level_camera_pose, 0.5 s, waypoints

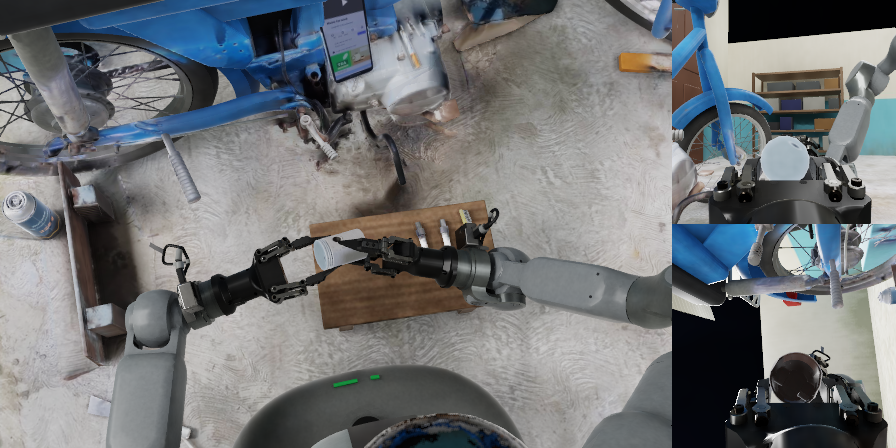R 9 1120 281, -96 -27 9, -28 96 -10, 49. L -12 1113 272, 93 -14 34, 34 0 -94, 51. Camera 1483, 0 96 28, 100 0 0
R502780320404473509472596490049 L497778318593486534534500406051

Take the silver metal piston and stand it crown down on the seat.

R508785324402520509520598507007 L468777298595518526525505403076
